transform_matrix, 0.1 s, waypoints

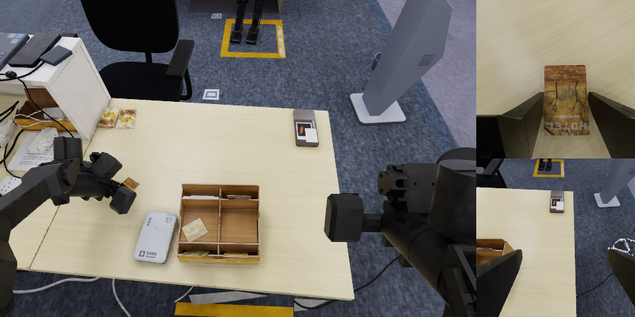R 355 -250 304, 76 -1 -65, 0 -100 1, 86. L 522 295 15, 42 -26 -87, -53 -85 0, 43. Camera 156 -41 696, 57 1 -82, 2 -100 0
right matrix: 0.649 -0.005 0.761 0.355 0.001 -1.000 -0.007 -0.250 0.761 0.005 -0.649 0.304; gripper: 0.086
left matrix: 0.738 -0.531 0.416 0.522 -0.462 -0.847 -0.263 0.295 0.492 0.002 -0.870 0.015; gripper: 0.043

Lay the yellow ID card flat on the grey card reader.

right matrix: 0.649 -0.004 0.761 0.355 0.001 -1.000 -0.006 -0.250 0.761 0.005 -0.649 0.304
left matrix: 0.743 -0.524 0.416 0.517 -0.457 -0.852 -0.255 0.290 0.488 -0.001 -0.873 0.030; gripper: 0.038
